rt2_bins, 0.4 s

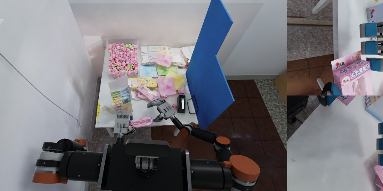R 456 -57 72, -11 33 -94, -99 -12 8, 98, tips -100 -48 145, -137 -165 143, -106 -179 141, -81 -200 138. L 358 117 68, 11 -22 -97, 86 50 -1, 55, tips -100 57 140, -114 138 143, -77 138 136, -47 148 130. Camera -85 13 1311, 50 2 -86, 6 -100 2

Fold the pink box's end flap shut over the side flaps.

0 128 131 128 128 128 128 75 128 128 128 128 128 128 128 128 128 128 128 128 128 128 128 128 128 128 160 128 128 128 128 128 128 128 128 128 128 128 128
